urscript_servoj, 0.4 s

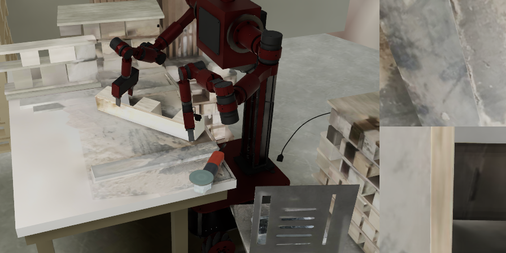R joints 154 -111 -110 -53 -8 124 76, 494 -110 127, 4 -29 -96, -81 -57 14, 92. L joints -2 53 16 -127 -89 80 110, 320 321 140, -11 4 -99, 34 94 0, 92. Camera 1002 1906 1270, -33 -78 -54, -92 39 0
servoj([2.6928, -1.9333, -1.9278, -0.9232, -0.1355, 2.1650, 1.3259]) # right
rq_move(1) # right
servoj([-0.0335, 0.9208, 0.2769, -2.2158, -1.5455, 1.3885, 1.9226]) # left
rq_move(0) # left

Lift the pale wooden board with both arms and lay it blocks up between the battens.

servoj([-0.0094, 1.0118, 0.2529, -2.1556, -1.5052, 1.3501, 1.9971]) # left
